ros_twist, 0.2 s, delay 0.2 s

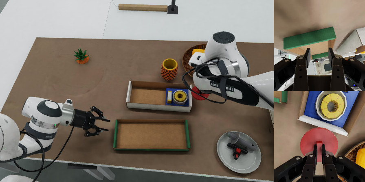R 526 -189 108, 0 0 -100, 95 31 -1, 12. L 332 244 74, 7 -78 -62, 98 -6 19, 40. Camera -4 16 949, 52 10 -85, 10 -99 -6

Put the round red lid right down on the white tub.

right_twist: {linear: {x: 0.000, y: 0.000, z: 0.002}, angular: {x: 0.00, y: 0.00, z: 0.00}}
right_gripper: {position: 0.000}
left_twist: {linear: {x: -0.015, y: 0.007, z: -0.019}, angular: {x: 0.06, y: 0.21, z: 0.13}}
left_gripper: {position: 0.040}
